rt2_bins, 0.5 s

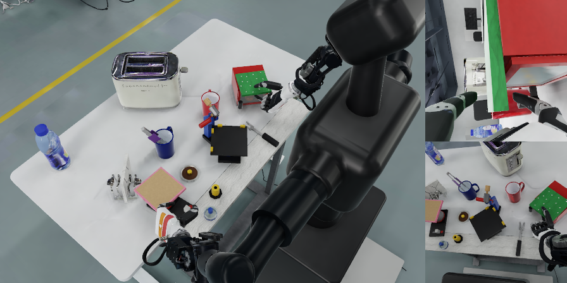R 411 -244 102, 98 15 -12, -12 -2 -99, 42, tips -16 101 204, -18 164 211, -23 117 143, -43 121 142, -62 127 142. L 285 331 160, 12 -87 -49, 93 27 -25, 64, tips 0 104 184, 6 192 188, 14 135 130, 34 139 128, 53 146 128. Camera -84 644 1135, 37 -46 -81, -78 -63 0

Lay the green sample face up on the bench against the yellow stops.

0 129 129 130 128 127 129 255 128 141 126 128 116 124 128 128 128 128 128 128 128 128 128 128 128 128 128 128 128 67 128 128 128 128 128 128 128 128 128 128 128 128 128 128 128
